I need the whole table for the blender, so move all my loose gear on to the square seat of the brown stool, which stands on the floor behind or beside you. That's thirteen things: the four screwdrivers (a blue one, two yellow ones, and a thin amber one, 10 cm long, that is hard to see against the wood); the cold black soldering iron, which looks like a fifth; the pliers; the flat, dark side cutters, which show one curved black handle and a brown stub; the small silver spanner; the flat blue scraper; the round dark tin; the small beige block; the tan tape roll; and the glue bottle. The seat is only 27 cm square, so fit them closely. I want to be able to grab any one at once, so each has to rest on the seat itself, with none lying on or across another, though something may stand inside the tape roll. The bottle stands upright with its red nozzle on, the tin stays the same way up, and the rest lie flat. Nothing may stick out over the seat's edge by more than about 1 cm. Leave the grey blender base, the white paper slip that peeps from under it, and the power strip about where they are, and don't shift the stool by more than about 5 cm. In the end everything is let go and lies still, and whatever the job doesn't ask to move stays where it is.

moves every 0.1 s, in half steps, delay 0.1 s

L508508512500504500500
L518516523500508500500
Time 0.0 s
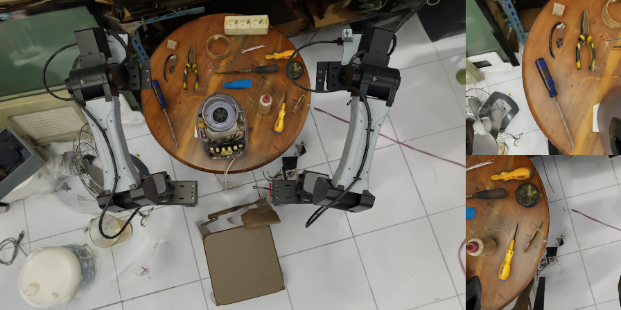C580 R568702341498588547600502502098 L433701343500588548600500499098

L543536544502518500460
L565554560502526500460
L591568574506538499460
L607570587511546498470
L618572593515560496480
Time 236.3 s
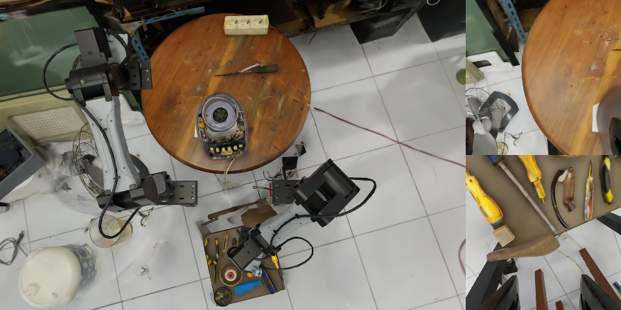C580 R513783234493599493403495523045 L433701343500588548600500500098

R495382627498562489500
R501382626495564491500
R515386626495568491500
R522388625493570491500
R532394625491572490500
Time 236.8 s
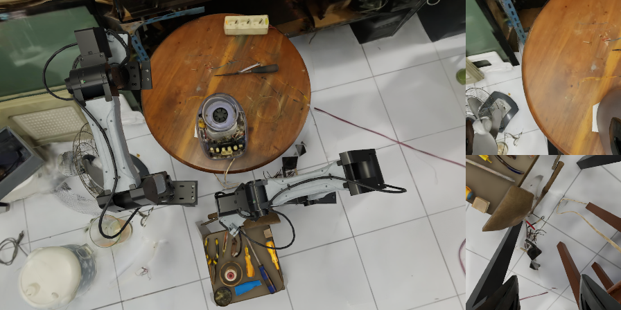C580 R507761262491600496428496569045 L433701343500588548600500500098

R536398624491574490500
R545404621491576494500
R547408619492578499500
R550420624492576501500
R550428628492574501500
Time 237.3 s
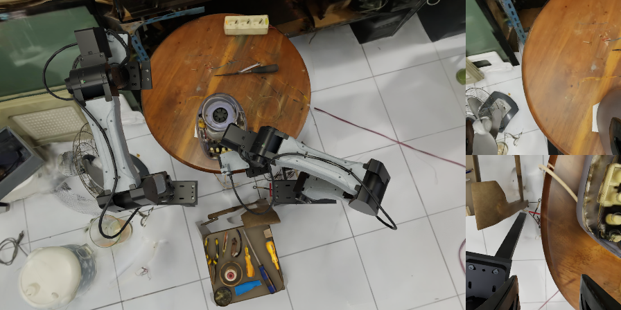C580 R513742293491600500481498598045 L433701343500588548600500500098

R548446636493566503500
R544460639495556503500
R541482643497538506500
R534496648499524506500
R525514652501502508500
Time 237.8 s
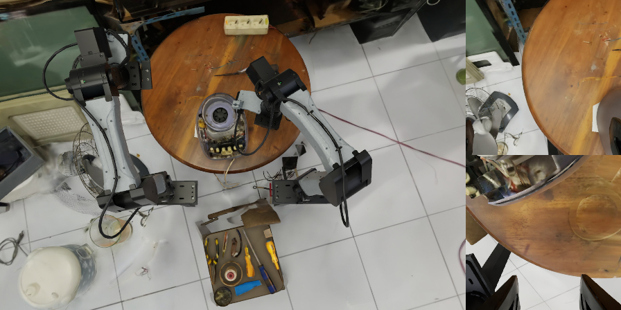C580 R525736324494600500529502596045 L433701343500588548600500500098

R516526661505486509500
R505540665506466511500
R501548664508456512500
R496554657508446512500
R493556649509442510500
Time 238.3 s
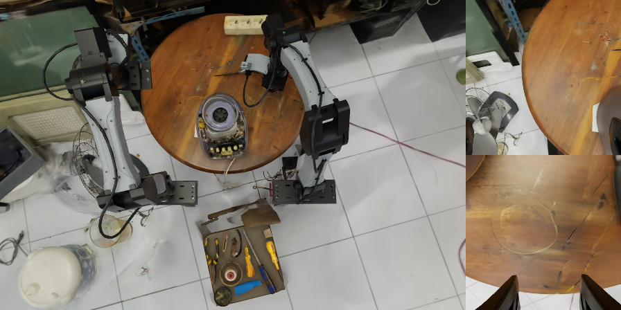C580 R530746355494600496524505597045 L433701343500588548600500500098

R489550624509444510500
R487546599507450509500
R489532563505462509500
R491524541505472509500
R493508519503482509500
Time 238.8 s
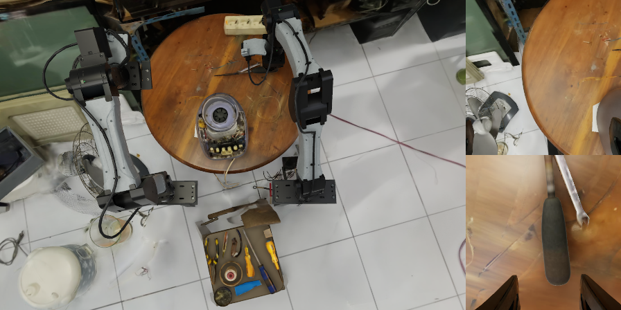C580 R530759377493600496497504600045 L433701343500588548600500500098

R494498513505488509500
R492492513505492507500
R492492511505494507500
R494492509503496507500
R492492509503496507500
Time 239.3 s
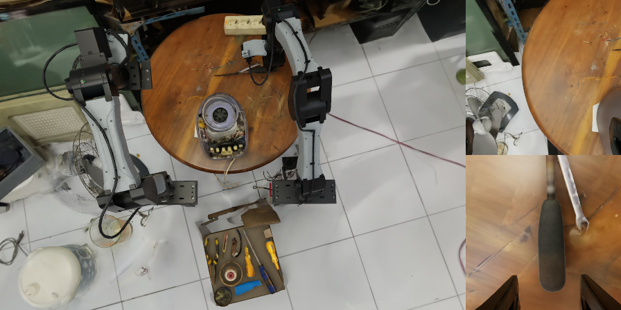C580 R529761378493600495491504600045 L433701343500588548600500500098

R494492509503498507500
R497496506
hold
hold
hold
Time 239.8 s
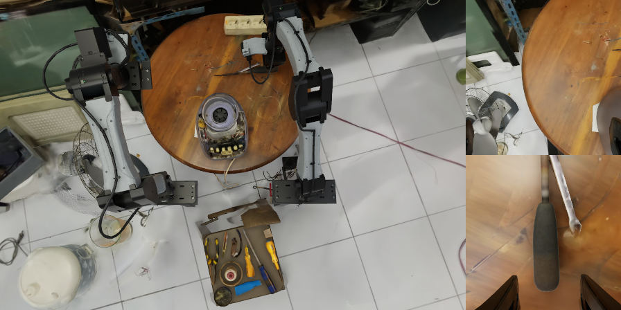C580 R529759379490599497490502599045 L433701343500588548600500500098

hold
R500510500
R500518500
R502532498
R503548492
R504554490
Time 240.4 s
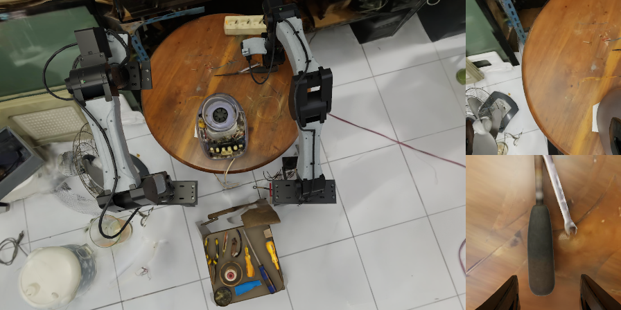C580 R529761379489599498490501600045 L433701343500588548600500500098

R503548494
R502540498
R502534498
R505528495
R505526493
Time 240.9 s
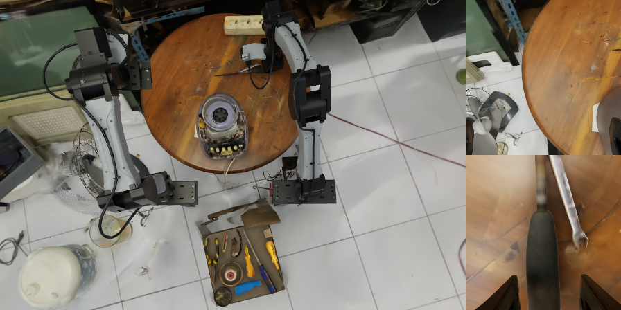C580 R529768379489599498490501600045 L433701343500588548600500500098

R503526492
R504528490
R504526490
R504524488
R504522490
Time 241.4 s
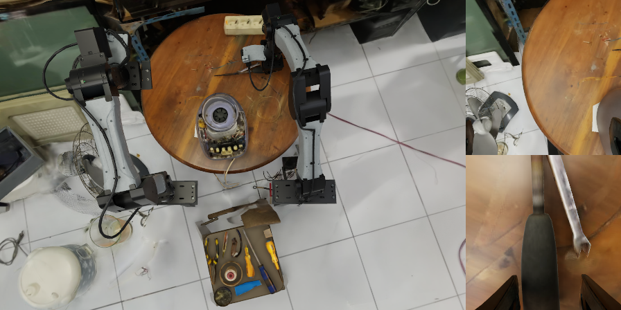C580 R529771380489599498490501600045 L433701343500588548600500500098

R504518488
R504516487
R504514487
R504514487
R504512488
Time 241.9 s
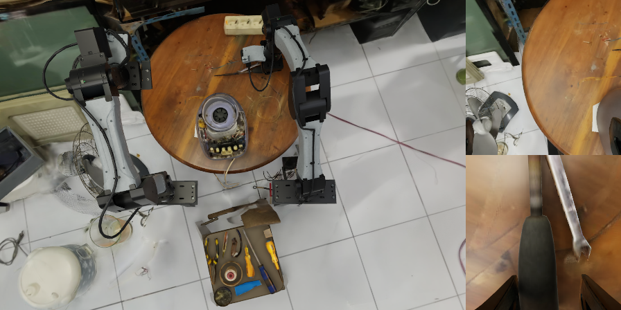C580 R529772380489599499490500600045 L433701343500588548600500500098

R504512487
R504510488
R503506492
hold
hold
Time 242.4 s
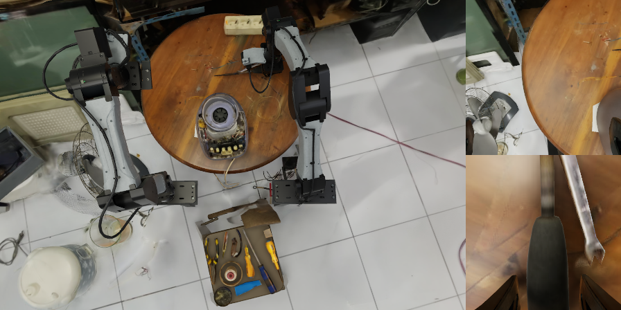C580 R529774378490599497490502599045 L433701343500588548600500500098

hold
R500500500500502498465
R500500500500502498465
R500500500500502498481
R500498500500500498487
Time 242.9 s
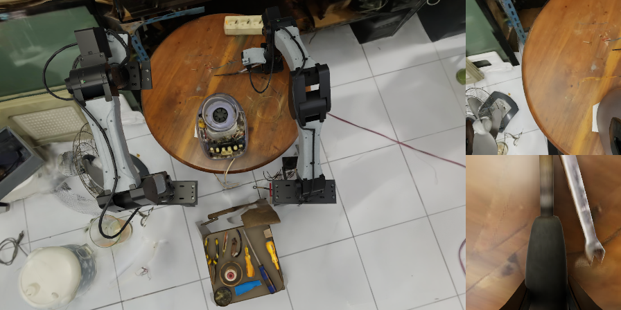C580 R529774378490599497490502600024 L433701343500588548600500500098

R500498500500500498487
R500498500500500498487
R500494500
R500488500
R502474502502500500490
R502460502
R502436498506502501490
R501412496510504502490
R501374480518508503490
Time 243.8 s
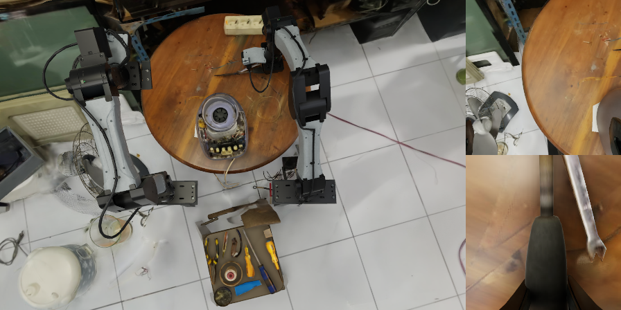C580 R529773378490599495490504599024 L433701343500588548600500500098

R503336468523512506490
R505308446527516507490
R508304430527520509490
R503320409521518510490
R497336398517516509490
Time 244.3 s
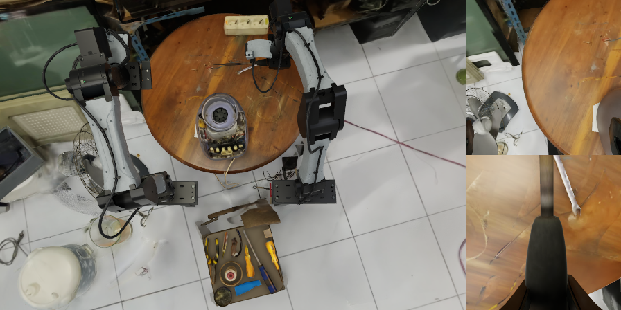C580 R531744371487599511499489599024 L433701343500588548600500500098

R483356382511510508490
R476368366509504508490
R471396347505494507490
R471418335503488507490
R470452327497476504490
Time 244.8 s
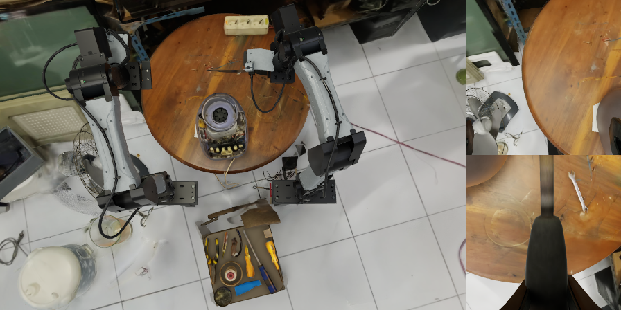C580 R527719348482597519500481598023 L433701343500588548600500500098

R470474325494468501490
R472506329490458496490
R475526334491452494490
R473552343489444492490
R469566357489438490490
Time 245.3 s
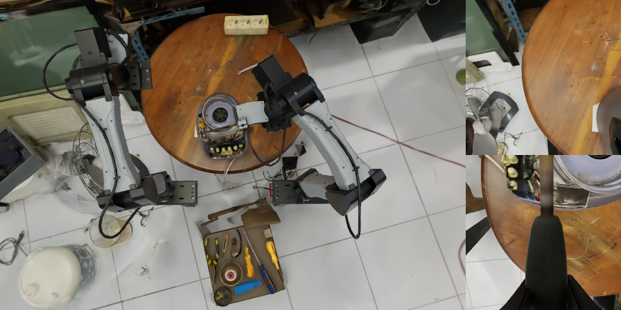C580 R520719313482598506471488595023 L433701343500588548600500500098

R460586374490434488490
R449596390494432489490
R443602401499432496490
R439604407502434500490
R440608409503438505490
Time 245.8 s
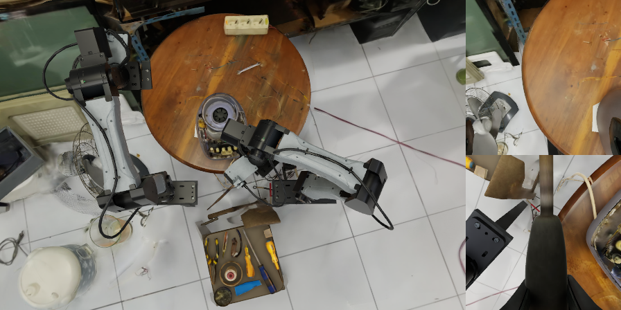C580 R513740284497599489428505569023 L433701343500588548600500500098

R441612407503440509490
R449614404502442512490
R454614401502444514490
R462614398501444518490
R468614397499446520490
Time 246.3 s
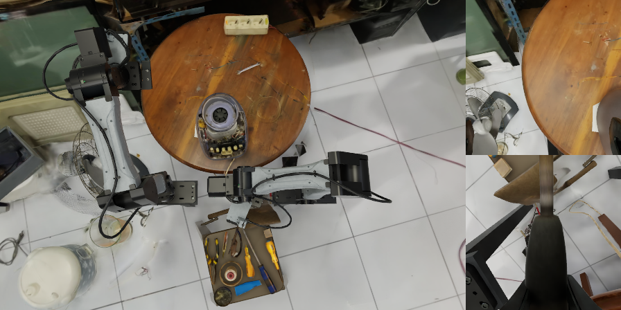C580 R510766263509599490405512530023 L433701343500588548600500500098

R479616397497446520490
R485618394494448521490
R493620393492448521490
R500620392488448522490
R503616399486452522490
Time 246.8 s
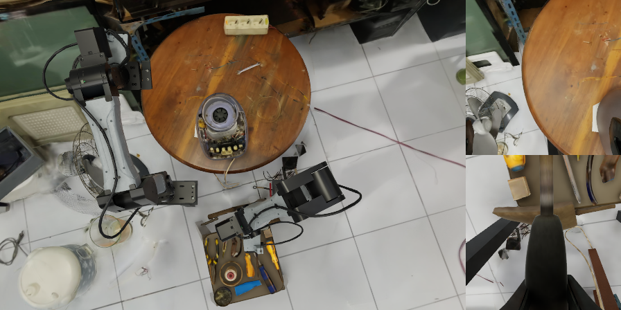C580 R517792244514599495401513489023 L433701343500588548600500500098

R504610401484456522490
R500592413482464521490
R495576422483472519490
R486550441483482517490
R483532455486490514490
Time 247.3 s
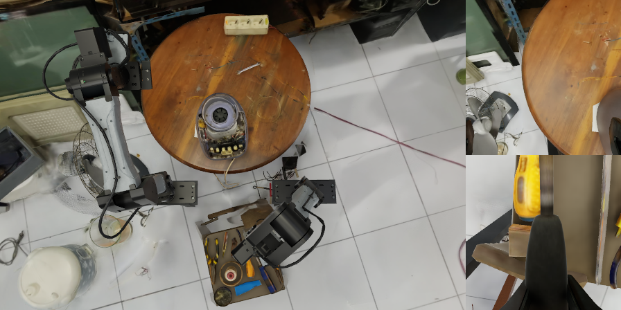C580 R524814232512599497408509461024 L433701343500588548600500500098

R478514464488496512490
R481504470490498509490
R484498477493498507490
R487498480493498505490
R490498484495498503490
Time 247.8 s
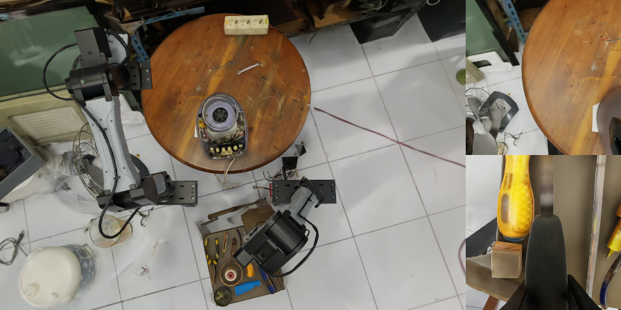C580 R523817229508599493409504459024 L433701343500588548600500500098

R492498485495498503490
R494498487
R497498491
R499498496
hold
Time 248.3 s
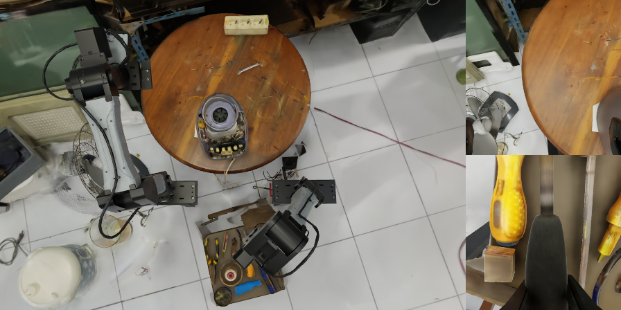C580 R522817228506599492409502458024 L433701343500588548600500500098

hold
R496516499
R492530501
R491532503
R495530503
R494524501
R492522501
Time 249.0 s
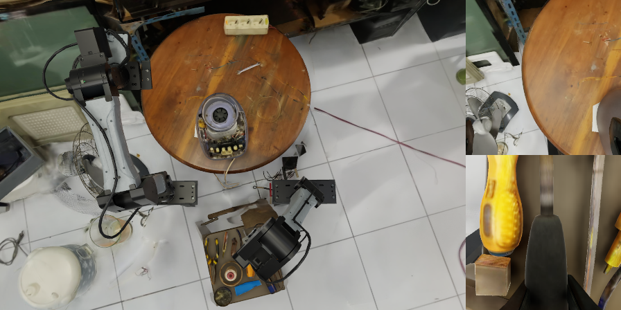C580 R522822227507599492409503458024 L433701343500588548600500500098

R494520501
R495518503
R497516504
R499514504
R499514506
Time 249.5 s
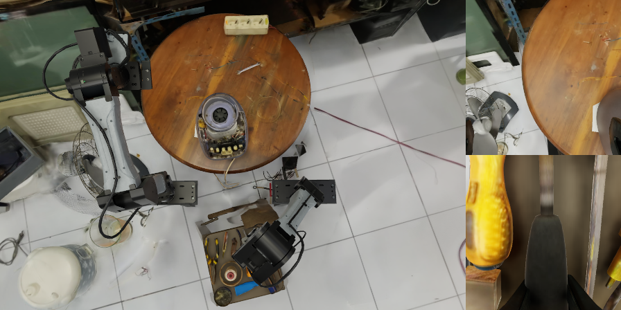C580 R521826227506599491409502458024 L433701343500588548600500500098

R499512506
R499512506
R501508506
R501506506
R501504506
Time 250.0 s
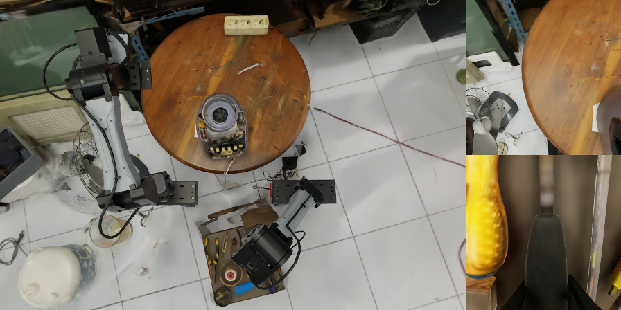C580 R521827227506599491409501458024 L433701343500588548600500500098

R503504509
R503504509
R503504509
R503502509
R503502507
R503500505
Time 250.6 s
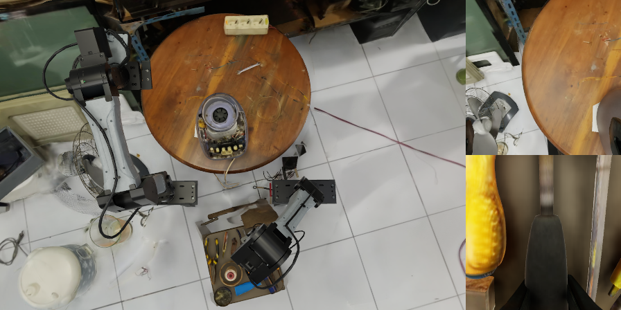C580 R520828227506599491409501458023 L433701343500588548600500500098

R503500505
R504500503
R504500503
R504500503
R504500503
R504500503
R502500502500498500514
R502500502500498500507
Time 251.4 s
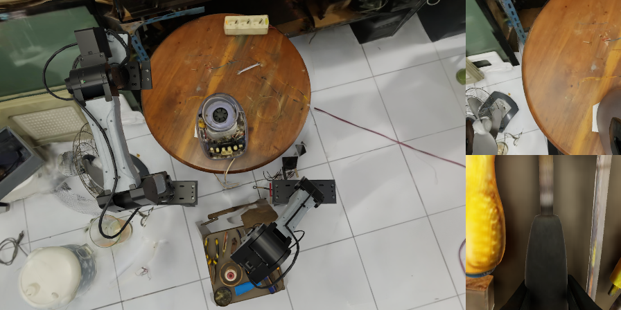C580 R520828227506599491410501457024 L433701343500588548600500500098

hold
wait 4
R497494495
R493488493498500502500
R491480490
R489470490495500503500
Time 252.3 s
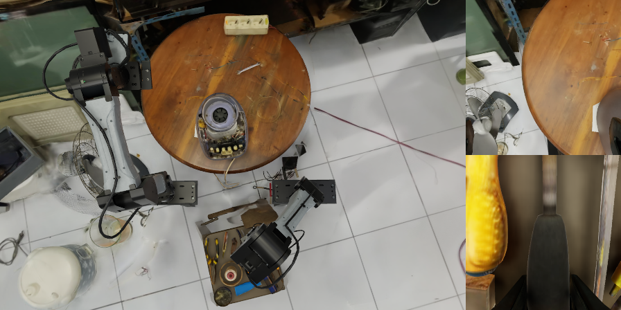C580 R521828227506599491410502457030 L433701343500588548600500500098

R486450486495500505500
R485436483493500507500
R488416490495520505500
R496402501498540502500
R496392522498570500505
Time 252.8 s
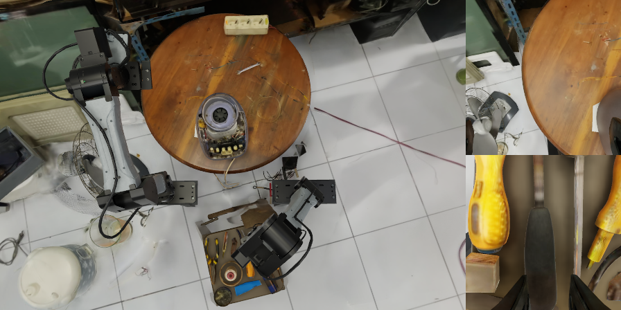C580 R519818226503599488409498459030 L433701343500588548600500500098

R493390539501596496505
R481388566503612494500
R472388581507618493500
R469384598510622491500
R474382609510620488500
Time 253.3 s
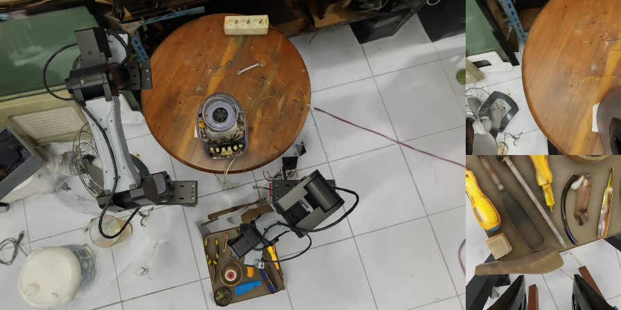C580 R514795234494598484401496516034 L433701343500588548600500500098

R475374615510620488500
R474368619508618489500
R485368623508616487500
R497370627506614487500
R511372630504612487500
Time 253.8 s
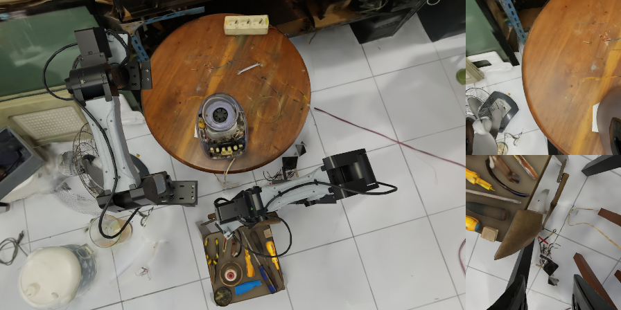C580 R505770256488599491441500581034 L433701343500588548600500500098

R519372629504612487500
R527372628502610488500
R532372627502610490500
R544376625501610492500
R552380624501610492500
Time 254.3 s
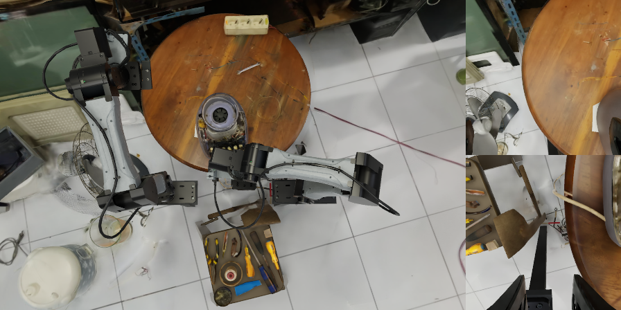C580 R504746283488599498511503599034 L433701343500588548600500500098

R563396622499610492500
R569406621497610491500
R576430618497608491500
R574448618495608491500
R565486622495606491500
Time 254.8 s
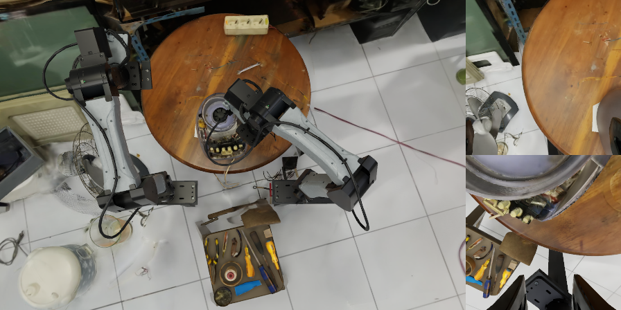C580 R514728310491600502576505565034 L433701343500588548600500500098

R554512629493606491500
R532544639495608491500
R513558650499610494500
R492562659507612495500
R479558665511616496500
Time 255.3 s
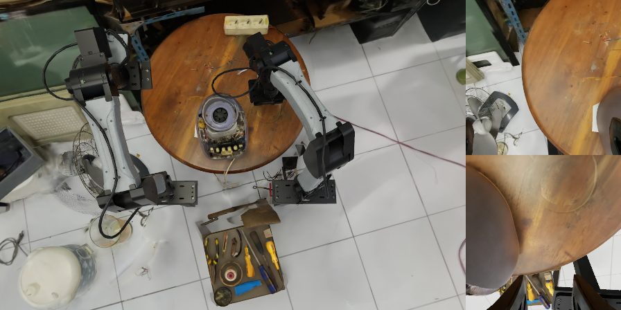C580 R523737335499600493600501502034 L433701343500588548600500500098

R468552665515618496500
R467548663515622494500
R469546651515620494500
R471544639513616494500
R478540610509600493500
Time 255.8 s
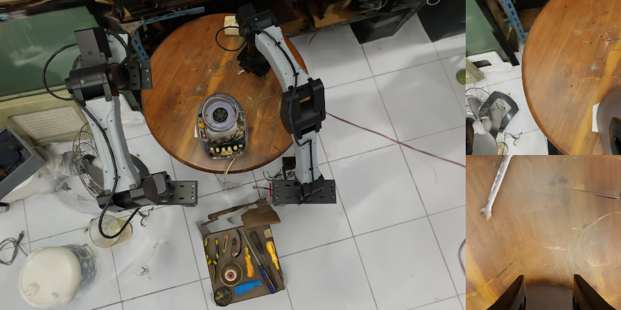C580 R516752366498600495578499437034 L433701343500588548600500500098

R484536584507584495500
R496528548503562494500
R502522527501546494500
R506508513501528494500
R507496509503518494500
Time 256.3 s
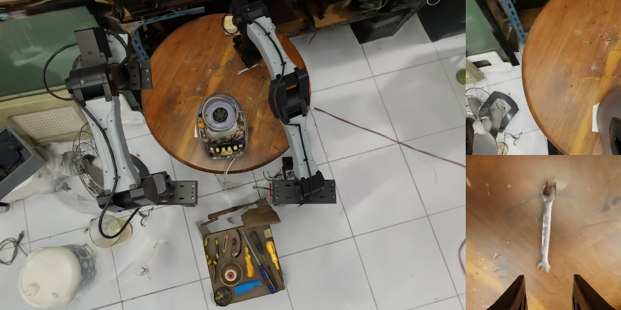C580 R512762380497600497547499411034 L433701343500588548600500500098

R507490505505512495500
R507488505505508495500
R509490506505506495500
R509490506505506495500
R507490505505504495500
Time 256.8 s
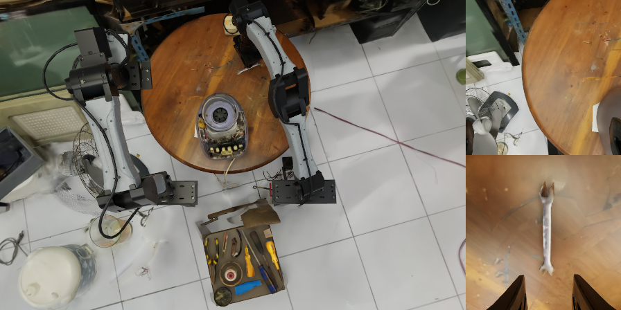C580 R512763380497600497542499409035 L433701343500588548600500500098

R507490505505502495500
R505490505
R503490505
R500490502
R498490502
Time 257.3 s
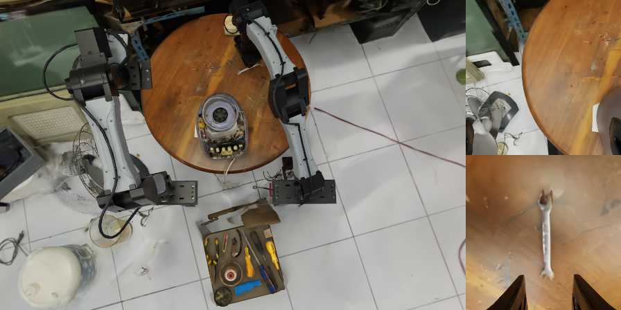C580 R513763380500600498541498409035 L433701343500588548600500500098

R498490502
R498490502
R498492500
R498492500
R498494500
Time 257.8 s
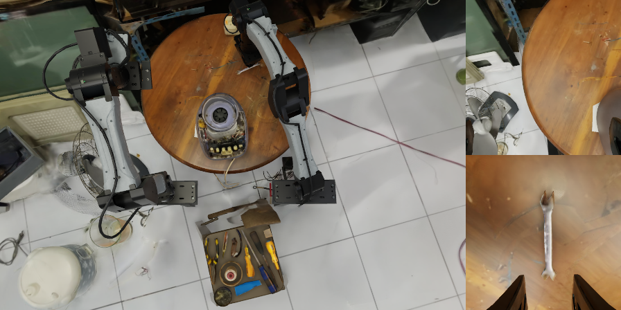C580 R513762381500600499541499409035 L433701343500588548600500500098

R498494500
R500494500
R500496500
hold
R498496498
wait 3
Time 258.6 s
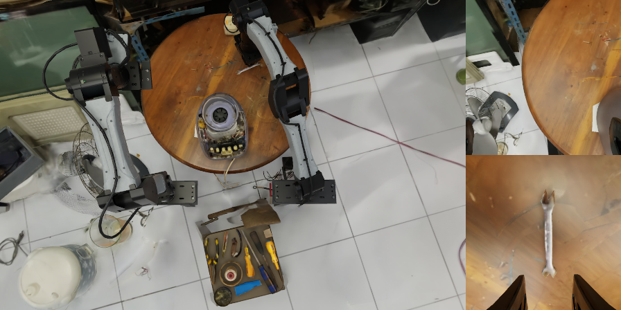C580 R513761381500600500541500409035 L433701343500588548600500500098

R500506498
R500508498
R500508498
R500520498
R500532498
R500544502498502500500
R498544510
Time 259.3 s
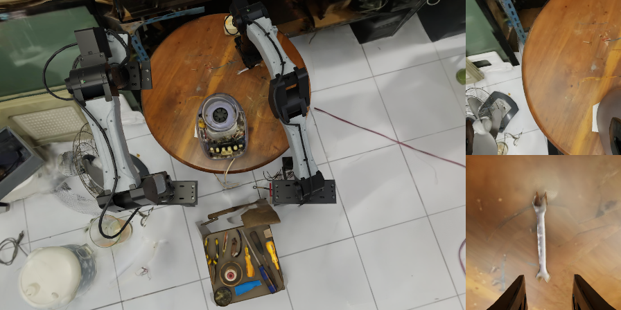C580 R513764379501600497541497409035 L433701343500588548600500500098

R496536513506504503500
R496536513506504503500
R496526513508502503500
R495518515508502503500
R495514515508502503500
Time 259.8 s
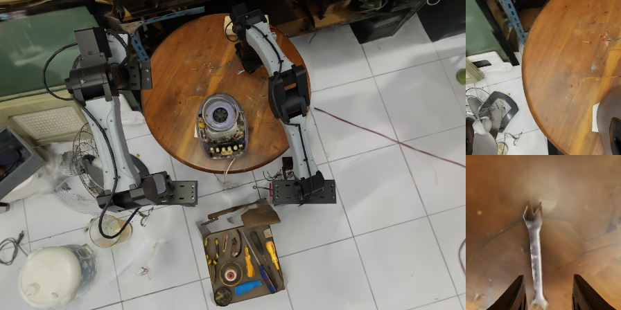C580 R514772378502600496540495409035 L433701343500588548600500500098

R495512515508502503500
R496512512506502503500
R496512510
R496510512506502503500
R496510510
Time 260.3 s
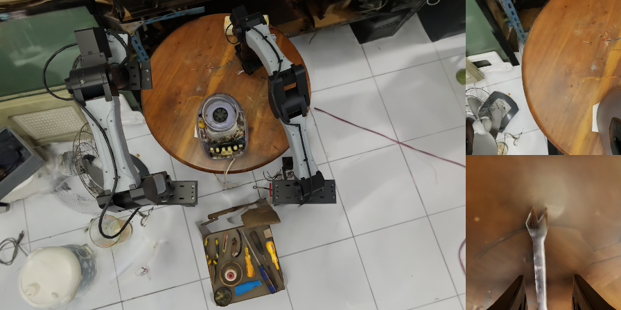C580 R513774379501600497540497409035 L433701343500588548600500500098

R498510510
R498510510
R496510510
R499510508
R499510506
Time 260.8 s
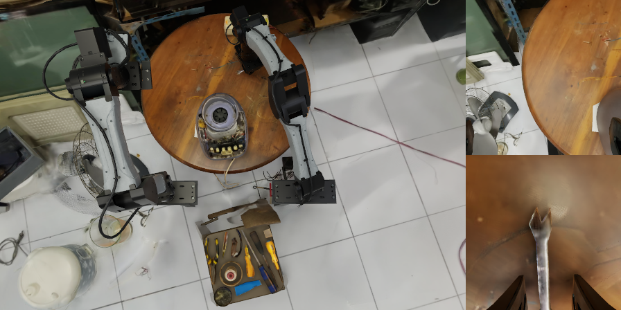C580 R513774380501600498540498409035 L433701343500588548600500500098

R499510506
R499508506
R499508504
R500508502
R500508500
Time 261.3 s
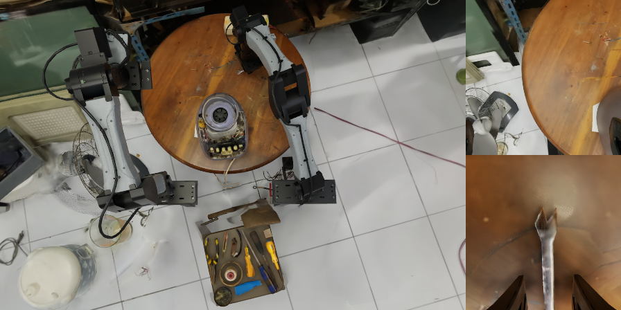C580 R513775380500600500540500408035 L433701343500588548600500500098

R500508500
R500508500498500500495
R500508500498500500495
R500508498498500500493
R503508496496500499493
R503506494496500499493
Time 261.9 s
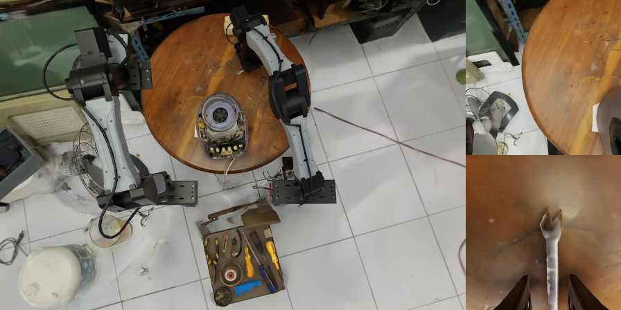C580 R513775381499600501540501408027 L433701343500588548600500500098

R501506494496500499493
R501506494496500499493
R501506494496500499493
R501506494496500499493
R501506494496500499494
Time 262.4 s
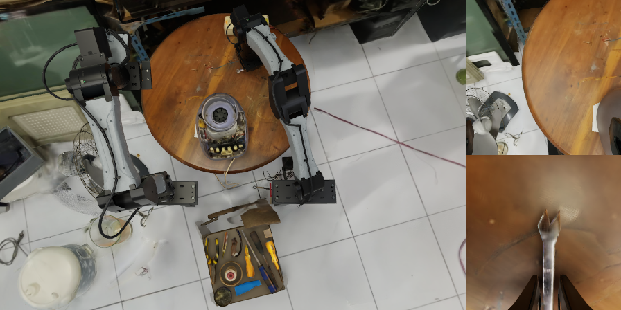C580 R513775381499600501539501408016 L433701343500588548600500500098

R501506494496500499494
R501506494496500499495
R501506494496500499506
R501506494
R501506494
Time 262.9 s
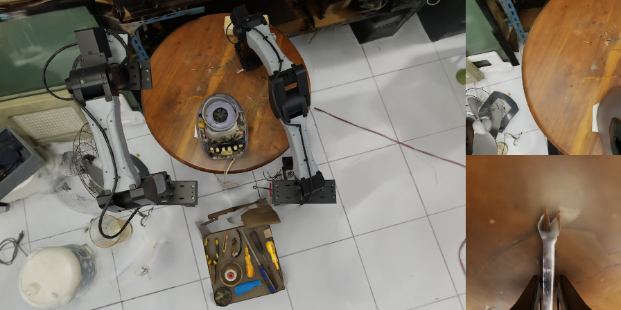C580 R513775381499600501539501408015 L433701343500588548600500500098

R501504494
R501504494
R501506494
R503504494
R503504496
R503504496
R501502494
R501500494
R501494494
R501490494
R501482496
